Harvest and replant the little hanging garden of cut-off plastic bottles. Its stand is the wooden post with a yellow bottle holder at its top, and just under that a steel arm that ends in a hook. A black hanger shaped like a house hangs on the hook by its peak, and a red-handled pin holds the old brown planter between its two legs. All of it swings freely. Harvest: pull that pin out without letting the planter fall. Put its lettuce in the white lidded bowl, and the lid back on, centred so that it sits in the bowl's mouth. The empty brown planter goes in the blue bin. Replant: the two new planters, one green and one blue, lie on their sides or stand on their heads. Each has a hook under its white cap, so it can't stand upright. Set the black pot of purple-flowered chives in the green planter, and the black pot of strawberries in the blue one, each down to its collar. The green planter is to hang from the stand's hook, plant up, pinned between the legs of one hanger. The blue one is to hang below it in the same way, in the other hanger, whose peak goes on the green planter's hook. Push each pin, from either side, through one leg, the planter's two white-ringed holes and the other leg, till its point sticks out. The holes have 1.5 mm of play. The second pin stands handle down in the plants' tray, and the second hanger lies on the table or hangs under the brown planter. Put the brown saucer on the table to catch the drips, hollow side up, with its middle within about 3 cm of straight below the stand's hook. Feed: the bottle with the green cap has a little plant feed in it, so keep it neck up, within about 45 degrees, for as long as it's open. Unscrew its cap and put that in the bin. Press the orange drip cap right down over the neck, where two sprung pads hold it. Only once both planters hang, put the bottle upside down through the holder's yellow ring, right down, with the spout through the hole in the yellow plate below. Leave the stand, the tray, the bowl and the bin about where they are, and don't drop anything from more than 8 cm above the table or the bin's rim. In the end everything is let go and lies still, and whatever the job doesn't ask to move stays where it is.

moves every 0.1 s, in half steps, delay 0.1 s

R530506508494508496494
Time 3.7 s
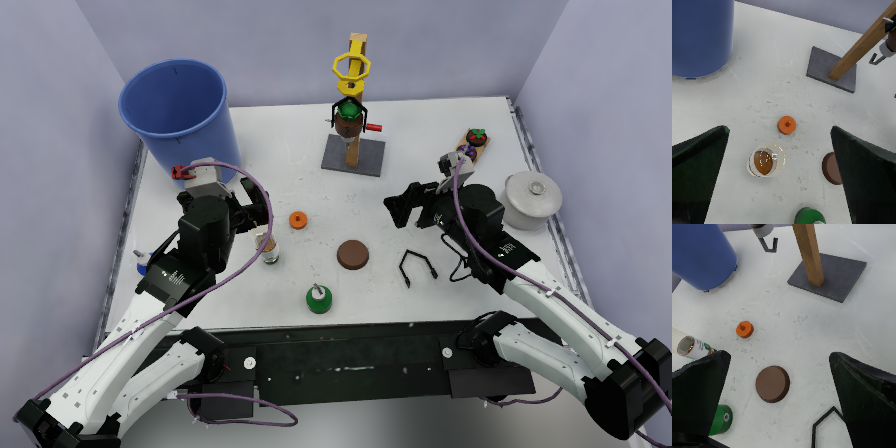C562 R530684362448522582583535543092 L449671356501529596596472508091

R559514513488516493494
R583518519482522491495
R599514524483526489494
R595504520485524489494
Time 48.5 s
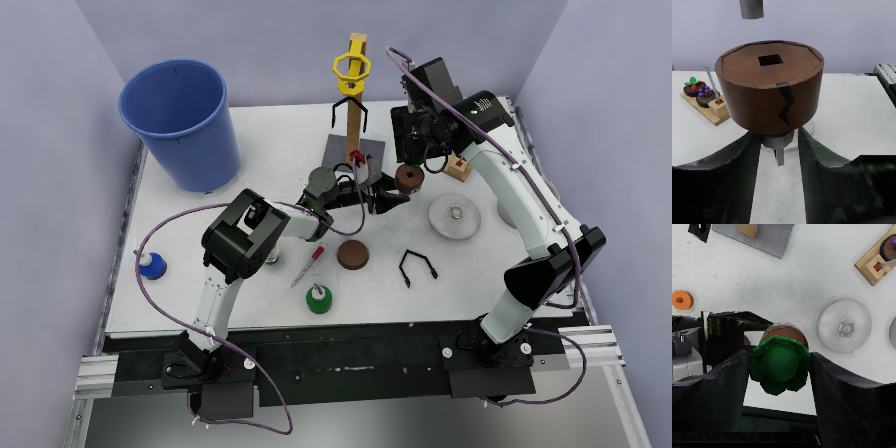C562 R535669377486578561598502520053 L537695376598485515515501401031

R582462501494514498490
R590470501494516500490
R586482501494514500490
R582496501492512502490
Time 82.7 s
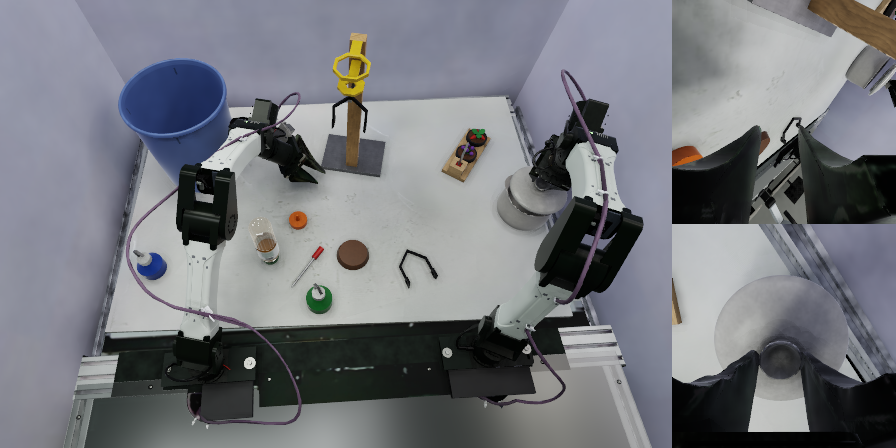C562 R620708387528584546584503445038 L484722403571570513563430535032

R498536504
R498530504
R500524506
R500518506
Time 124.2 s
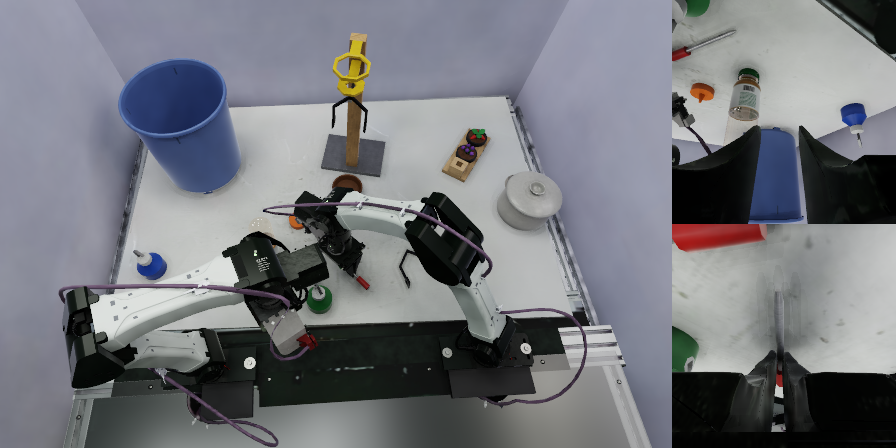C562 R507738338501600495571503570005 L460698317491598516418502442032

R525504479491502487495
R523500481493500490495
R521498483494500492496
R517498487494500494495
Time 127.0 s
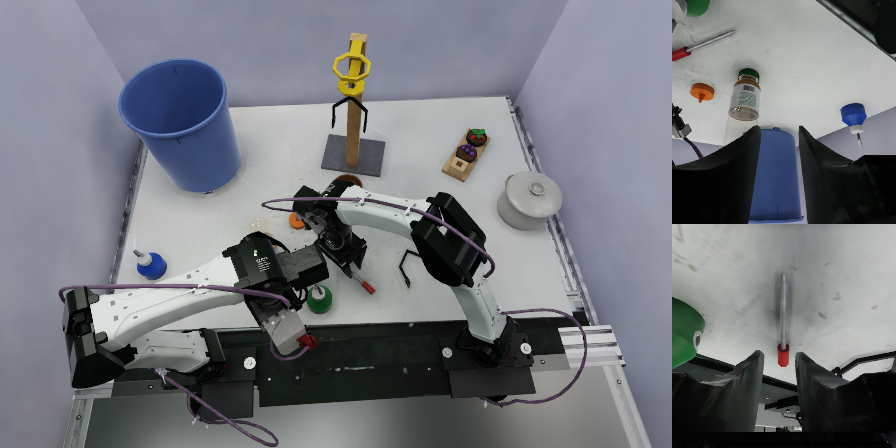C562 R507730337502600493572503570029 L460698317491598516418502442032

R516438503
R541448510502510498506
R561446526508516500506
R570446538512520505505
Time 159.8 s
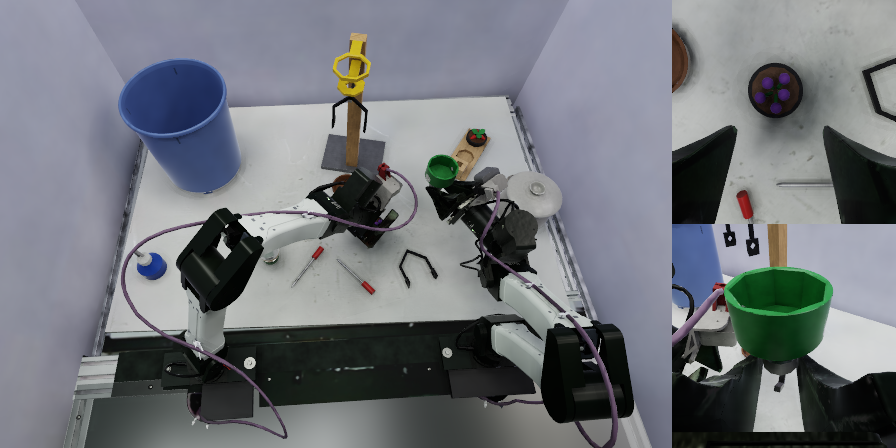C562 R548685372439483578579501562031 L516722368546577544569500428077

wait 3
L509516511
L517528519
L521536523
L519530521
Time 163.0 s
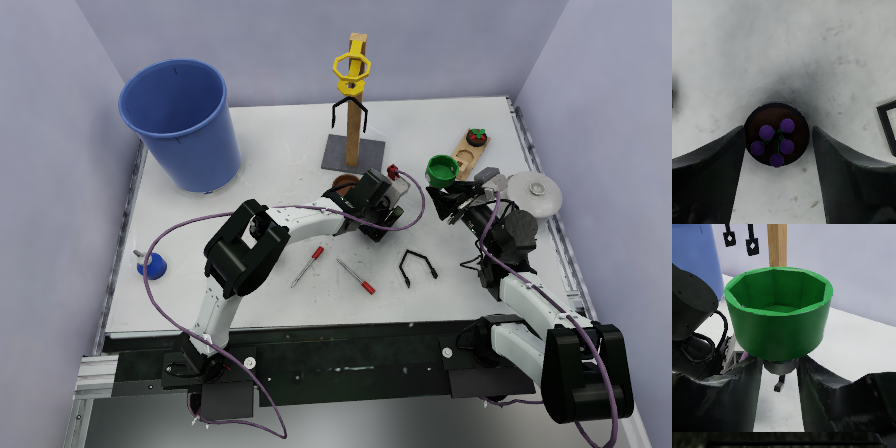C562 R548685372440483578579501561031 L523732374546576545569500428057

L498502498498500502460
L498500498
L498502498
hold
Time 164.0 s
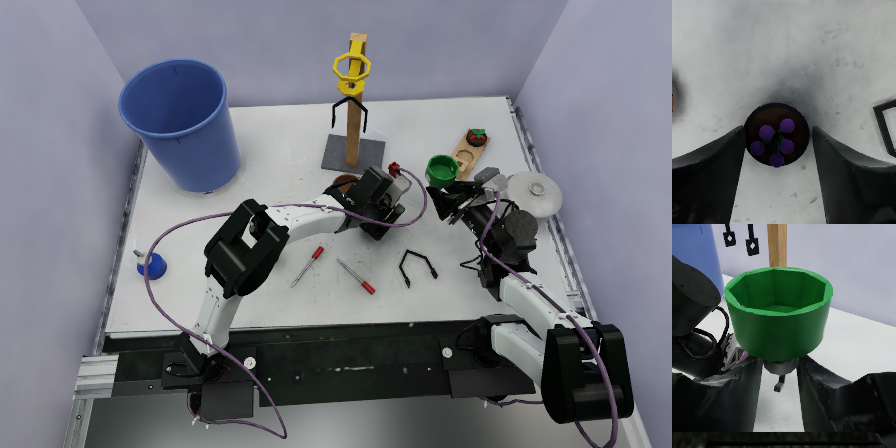C562 R548685372440483578579501561031 L523730374546577544569500428057

L500416500506502494490
L502408500506502492490
L491394487508506492490
L479384477508510492490
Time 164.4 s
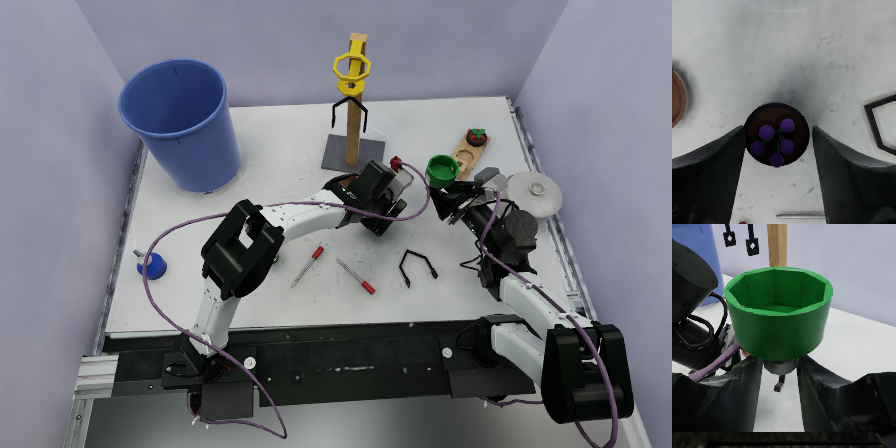C562 R548685372440483578579501561031 L523725374546577544569500428057

L477400477508510494490
L474398470506514494490
L466408464502516498490
L460416456500518500490
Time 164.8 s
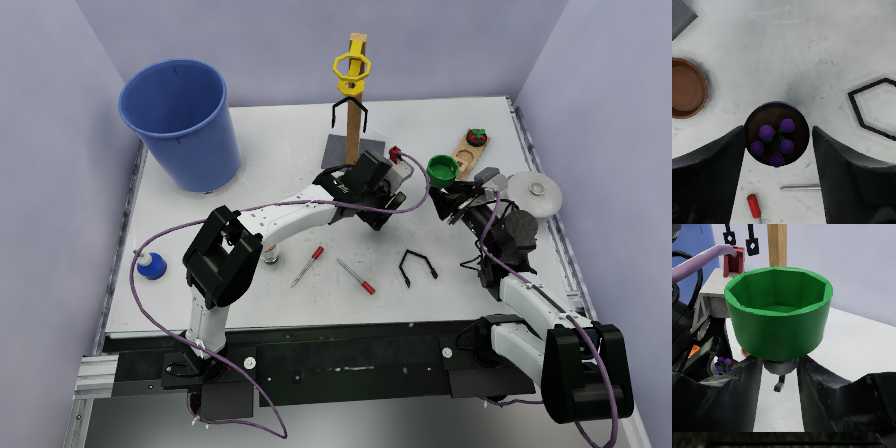C562 R548685372440483578579501561031 L521712372549575545566501425057

L455406455500520500490
L457396453500520498490
L457396455500520496490
R477514515500498500490 L458396456500520496490
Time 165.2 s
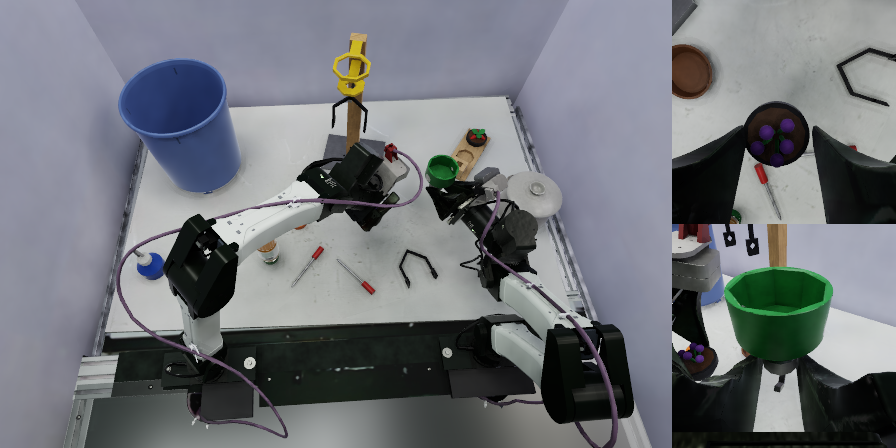C562 R548685372440483578579501561031 L515702366550577540561502420057

R452526527500496500490 L459398454500522496490
R434536538 L459402452500522498490
R426530540506494498490 L459402450500522498490
R433508544516498501490 L457404447500522500490
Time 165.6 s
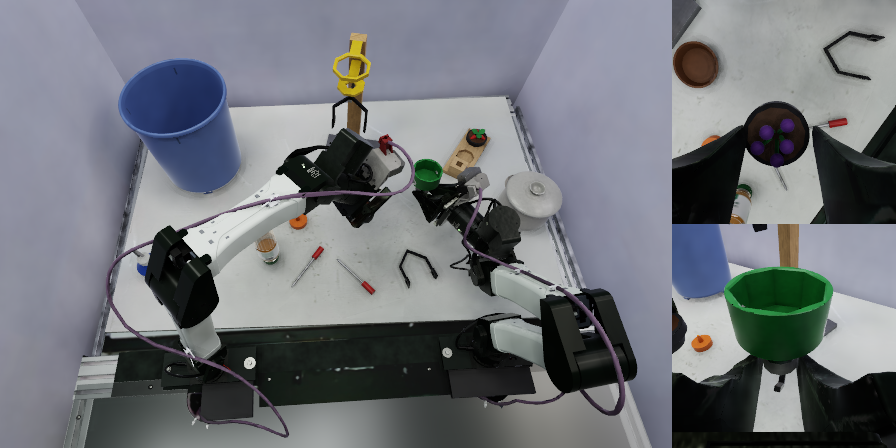C562 R540695374436490576576506564031 L511689361553577535554501416057

R433484548524500501490 L455406447498522500490
R429474550528500504490 L455404447498522498490
R423472544528498504490 L453404445498522498490
R422476540528496504490 L453406443498522498490
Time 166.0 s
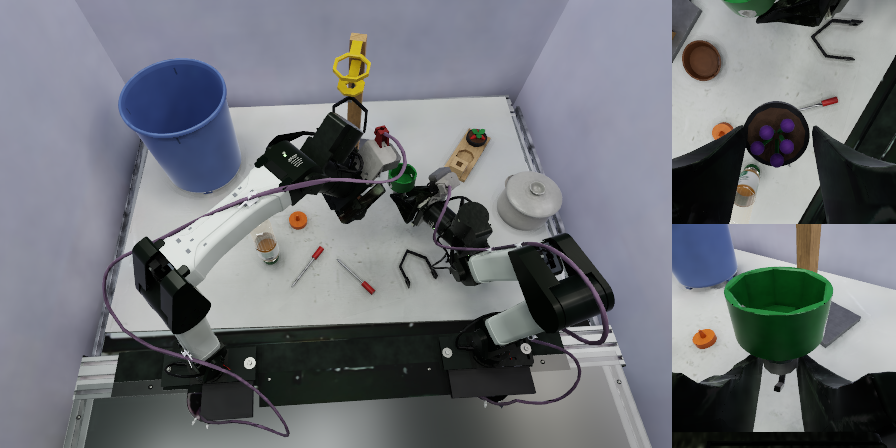C562 R527703379433492574574507567031 L506675356556577530546502411057

R420480527524496503490 L463432452498518498490
R417480515524494503490 L472458462498512498490
R417480507522492503490 L480482471496508498490
R425472484520490505490 L487488479498506498490
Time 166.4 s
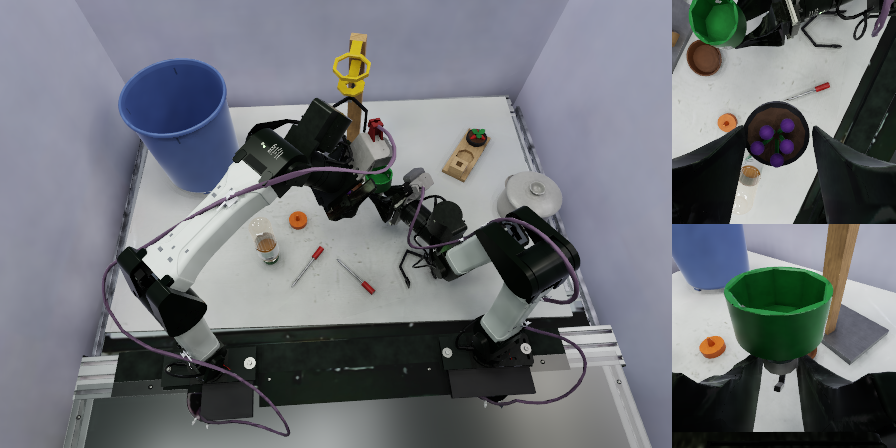C562 R516706380430491571571506570031 L502668352557578527541502409057

R434468466518490505490 L491486485500504496490
R445462455518492505490 L493484488500504494490
R461458440516492503490 L495484490500504494490
R478454429514494503490 L496488492
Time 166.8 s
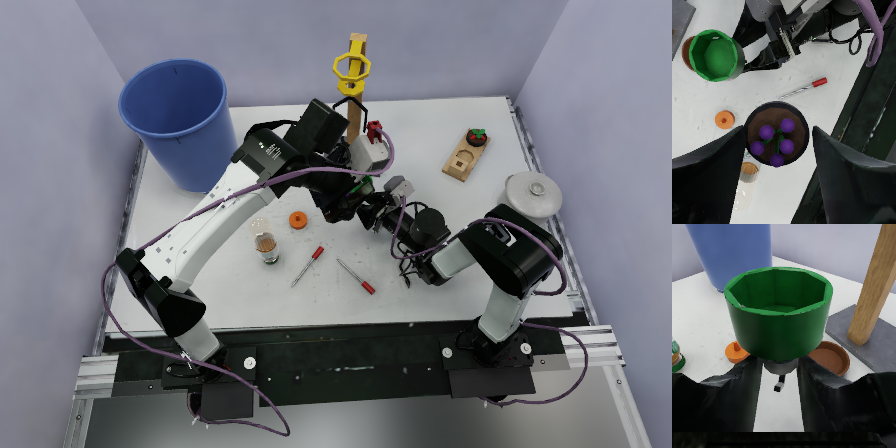C562 R505706374425489566566505575031 L501668351557578526540501408057

R492448425514494503490 L498496494
R495450450514496503490 L502504498
R500464462510498501490 L502508500
R502482466506500496490 L500508502
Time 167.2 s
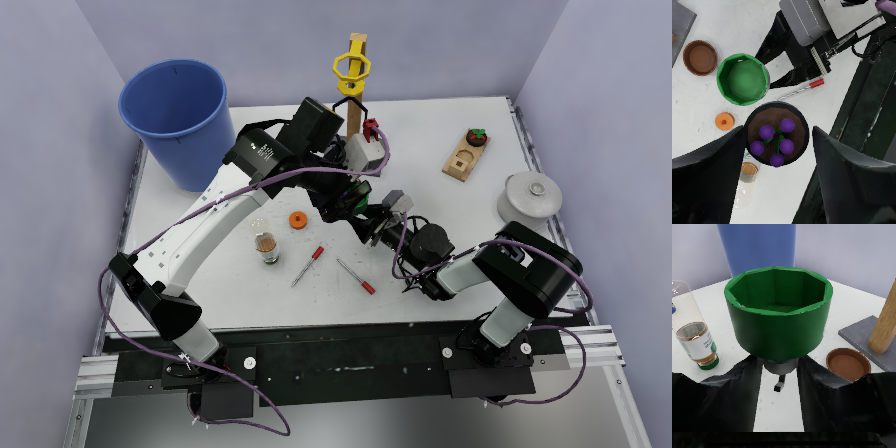C562 R502699363423483561562504579031 L501666350559576525539500408057

R506490464504500494490 L500508502
R502484464506498496490 L500508502
R502484472506498496490 L500508502
R501490478506498496490 L500508502
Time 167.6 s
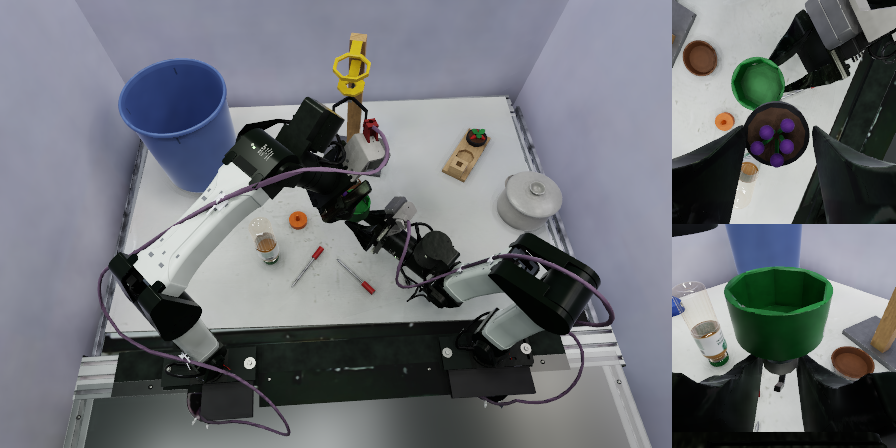C562 R503697358422483561561504579031 L501666350559576525539500408057

R501492480504500494490 L500506502
R501492482504500494490 L500506502
R499490480504498496490 L500504502
R501490482506498496490 L502504502
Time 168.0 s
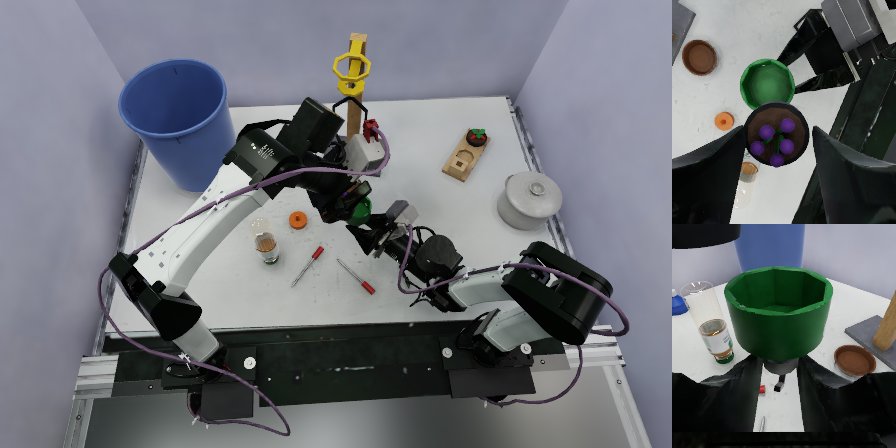C562 R504696355422484561561504579031 L501666350559577525539500408057

R501498488504500496490 L502504502
R500500492504500496490 L502504502
R498496496506500496490 L502504502
R498496498506500496490 L502504502
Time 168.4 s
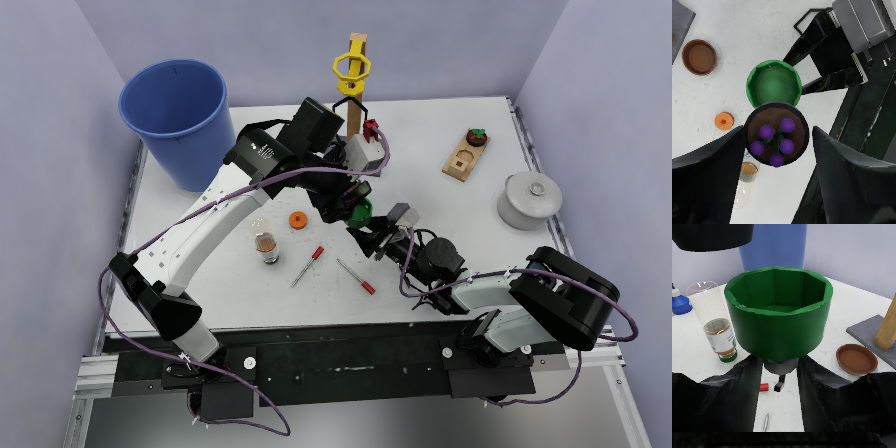C562 R504696353422484561561504579031 L501666350559577525539500408057

R498494498506498496490
R498494496506498496490
R498492496506498498490
R496492496
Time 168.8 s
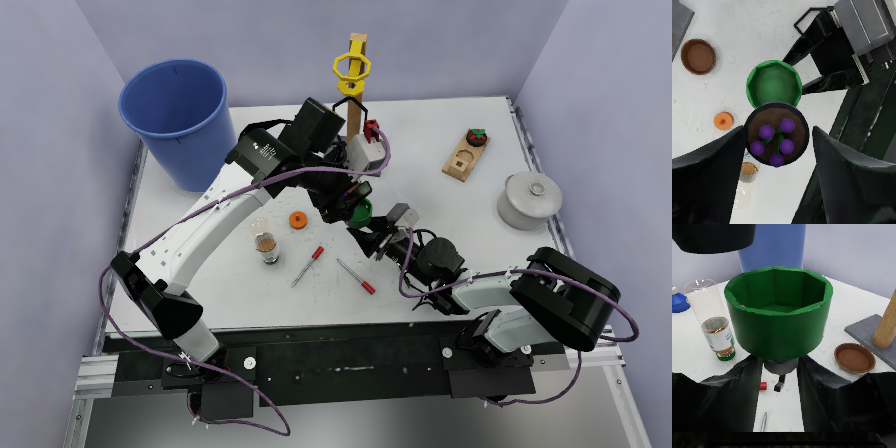C562 R504696353422485561561502579031 L501667350559577525539500408057

R498496498
R498496498
hold
R498496498
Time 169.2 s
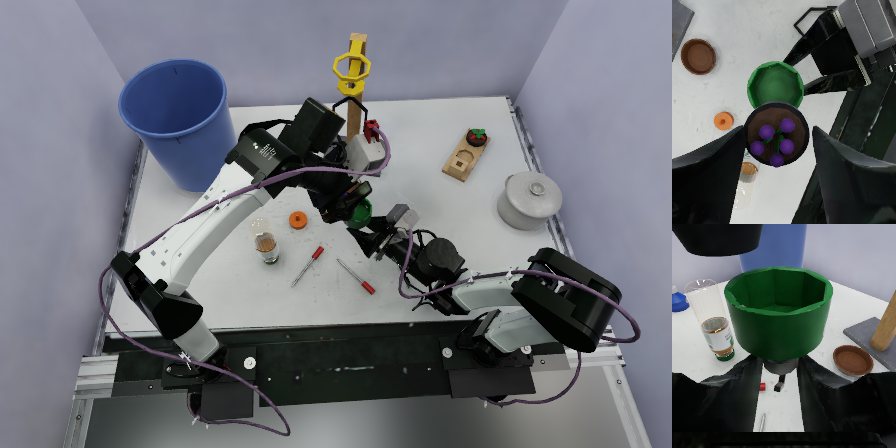C562 R504696353422484560561500579031 L501667350559577524539500408057

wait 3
L518500509
L535504516
L549504521
L553498523
L539488510504500494490
L528482506506500494490
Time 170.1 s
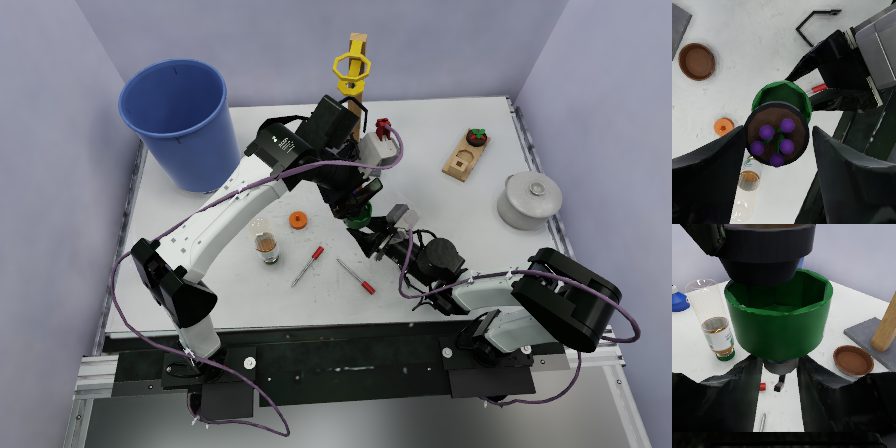C562 R504696353422484560561500579031 L506670354557579523538499408057

L516480501506498494490
L514488501506498492490
L516496501506498492490
L514504501506500494490
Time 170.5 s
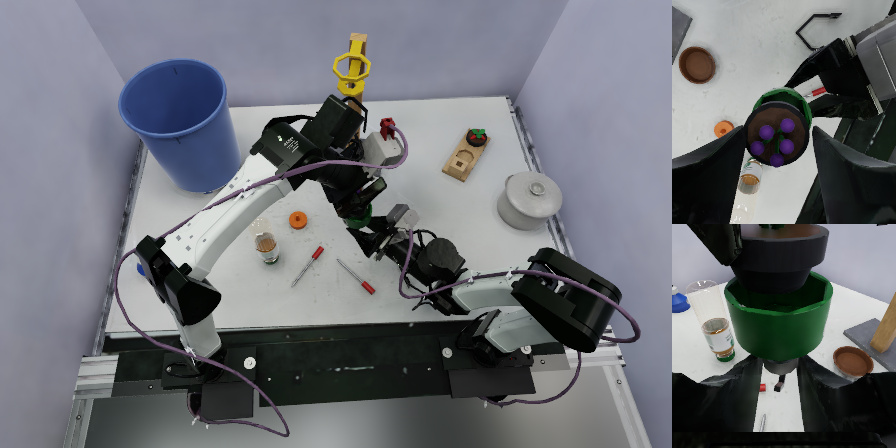C562 R504695353422484560561500579031 L507671354557579523539499408057

L510506497504500494490
L506500498506498494490
L504496498508498492490
R500496502 L504496496508498494490
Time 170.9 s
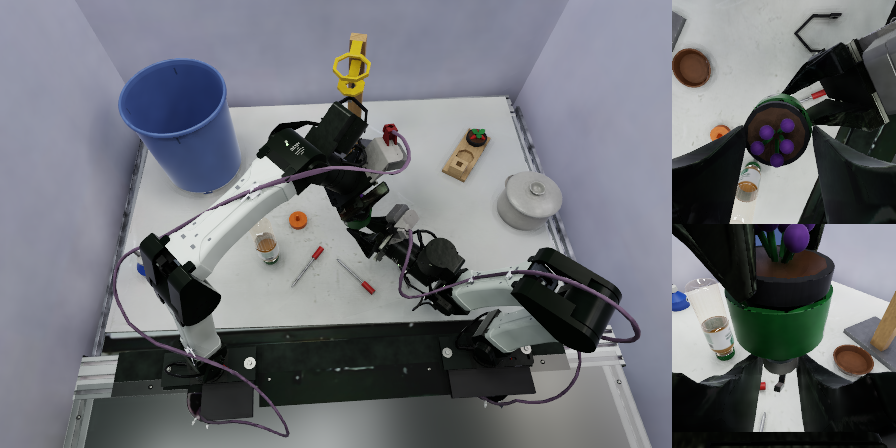C562 R504696353422485560561500579031 L509674354558579523538499408057

R500496500 L504500498506498494490
R498494500 L502502498
R498494500
R498492502
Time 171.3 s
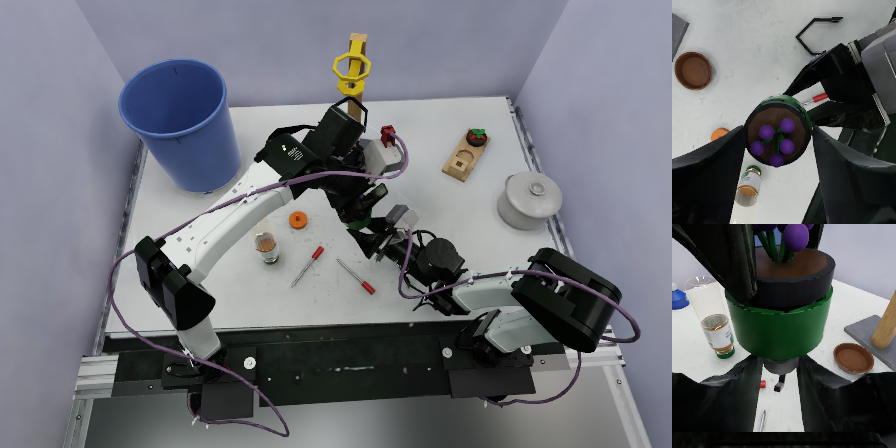C562 R504697353422485560561500579031 L509675354559577524538499408057

R498490502 L502498498
R498490502 L502498496
R498490502
R498490502
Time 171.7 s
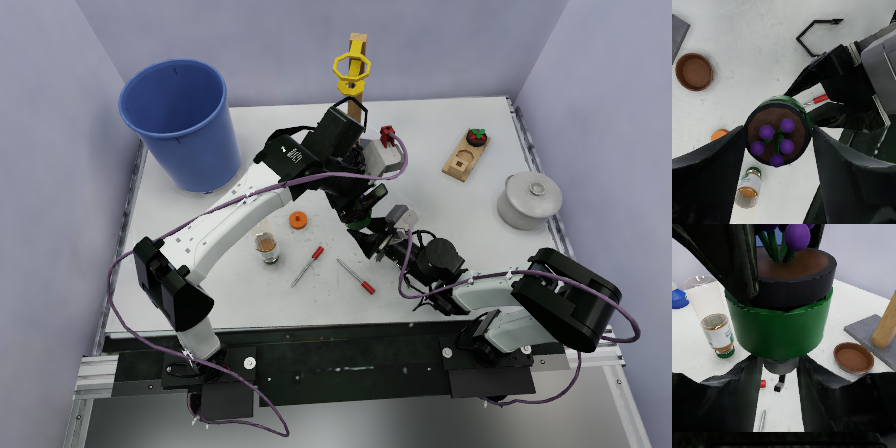C562 R504697353422486560561500579031 L509675354559577525539500408057

R498490502
R498492500
R498494502
R498494500
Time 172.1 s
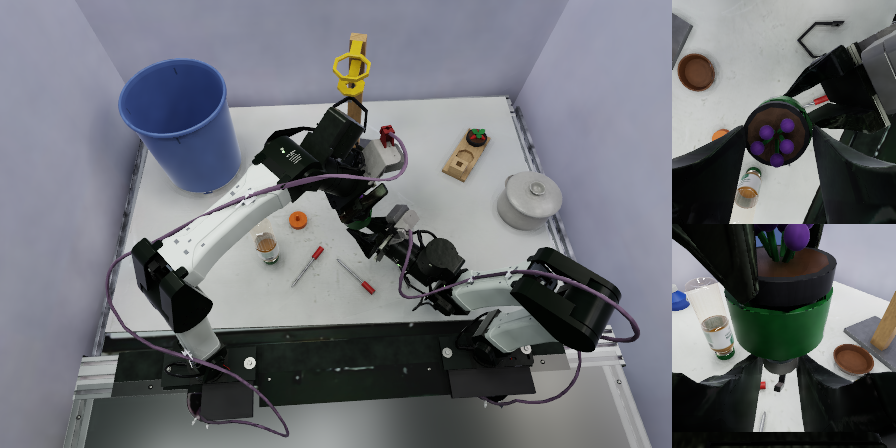C562 R504696353422485560561500579031 L509674354559576526539500408057

R500494502
R500494500
R500494500
R498494500
R500496500
R500496500
R498496500
R498496500
R500496502 L500502498498502500518
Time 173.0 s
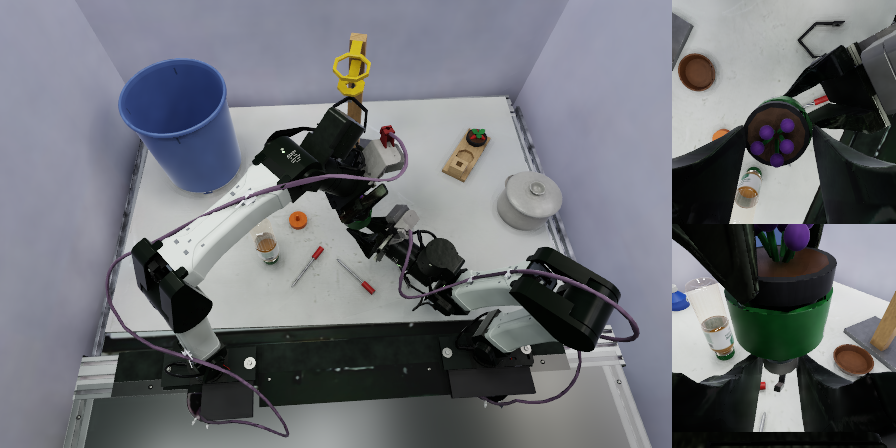C562 R504696353422484560561500579031 L509674354559576526539501408057

R500496502 L500502498498500500518
R500496500 L500502498498502500517
hold
R502520498494500494490
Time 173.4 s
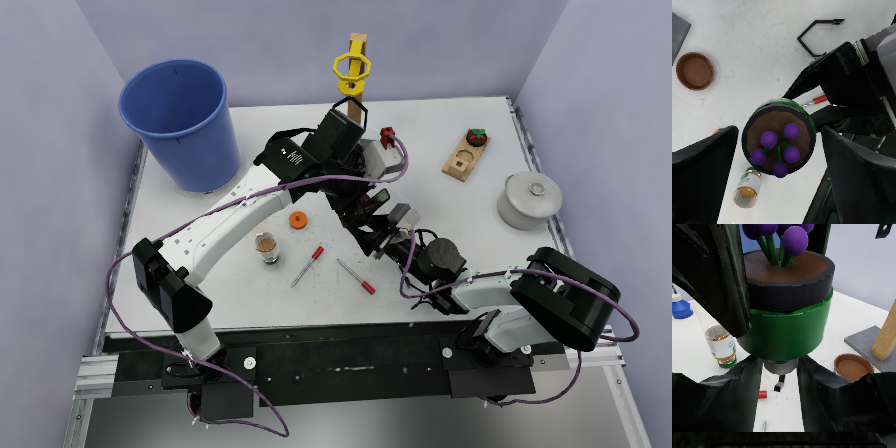C562 R503691353422478559560500580031 L509675354559577525539500408074

R504532500493502490490 L500494502
R502532500491502489490 L482472495
R502532500493500490490 L467450488
R504528500492502492490 L459434484
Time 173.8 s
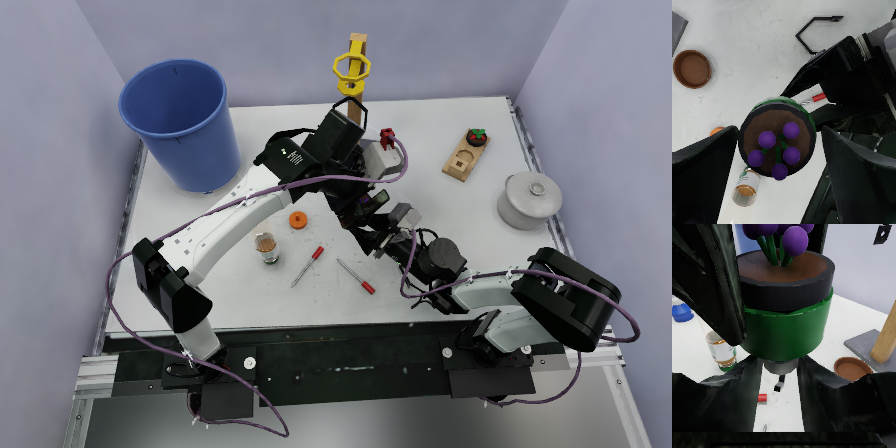C562 R503692353422479559560500580031 L508675353558578524539499408074

R504520500494502494490 L453422485504500496500
R530502508496512496490 L461436490506500496500
R557484517498524498490 L471450490506500496500
R579470525500532500490 L480464495506502496500
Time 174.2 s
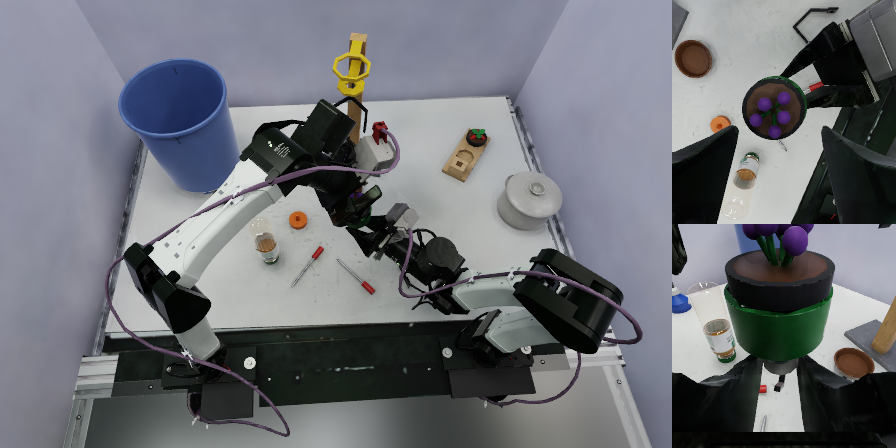C562 R504694353422483560561500579031 L504670351557579523539498408074

R586468539500538500490 L484474499506500496500
R587482555494544494490 L486476503506498496500
R581498561491544489490 L488478505506496496500
R572494570491542487490 L482502507502490502492
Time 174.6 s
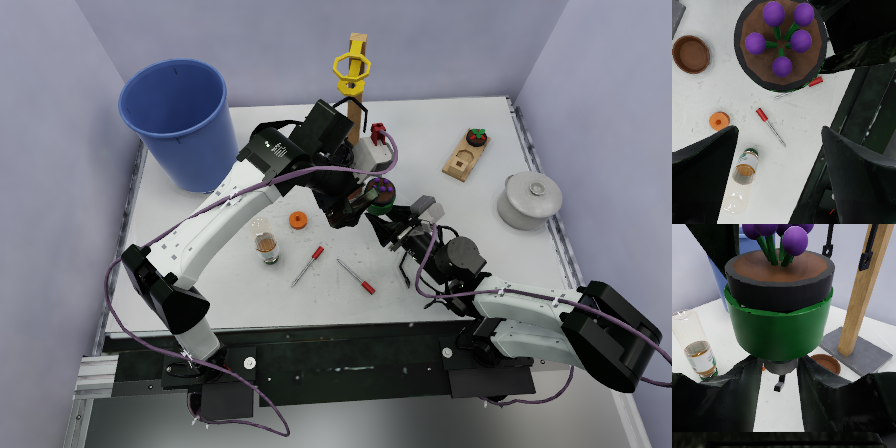C562 R517685357435480573574502567031 L503670350557579522539498408074

R563474580494542492490 L475526509498484508492
R559460586498542494490 L469548510493480514494
R542468563500530496490 L473534514495482510500
R538472566500530494490 L475534519497478510491
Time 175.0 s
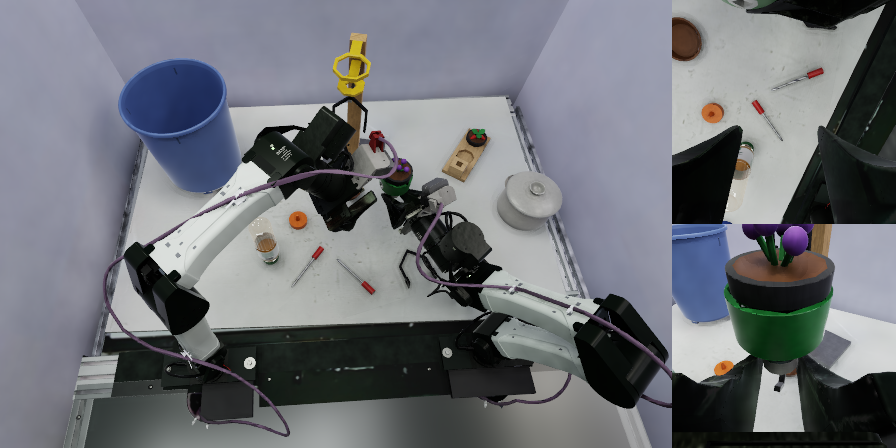C562 R524681367448482583584503554031 L501676349551583520542496409067

R534476574498530492490 L475544523497476512491
R537466590498534494490 L471566524493472518494
R532466574500530496490 L475552525495476514500
R523478547502520496490 L476558529493474516491
